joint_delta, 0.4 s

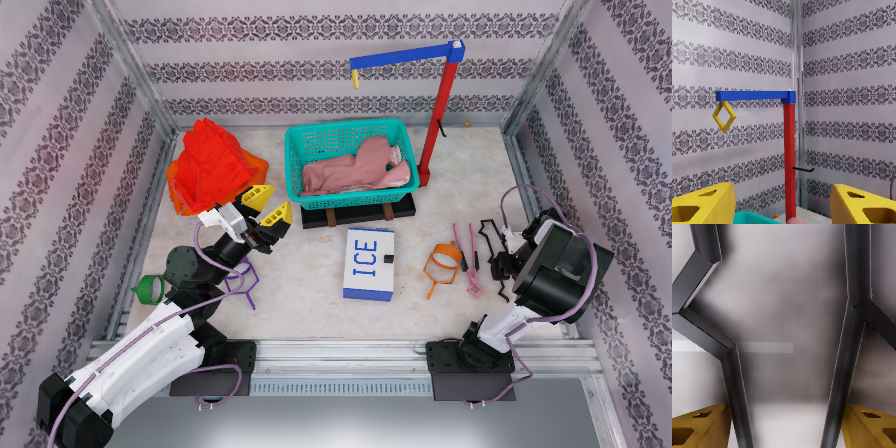R joints -34 94 47 -42 0 -36, 207 -447 13, 1 -1 -100, 2 -100 1, 47. L joints -36 38 23 40 12 -5, 209 112 386, 60 -69 41, -75 -66 -2, 41. Camera -164 -4 945, 50 2 -87, 0 -100 -2

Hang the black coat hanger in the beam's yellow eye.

R497484512477499496453 L500500500500500500499
